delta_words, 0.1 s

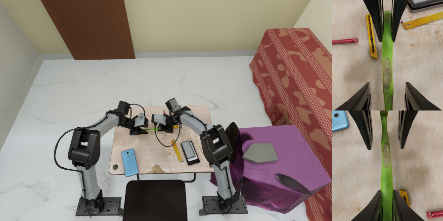R -52 901 471, -64 77 0, 0 0 100, 14. L -131 905 471, 74 67 3, 3 2 -100, 40. Camera 983, -1 83 55, 100 1 0

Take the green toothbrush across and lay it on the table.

R right 0 tipaway 0 close 14 L right 0 tipaway 0 close 5
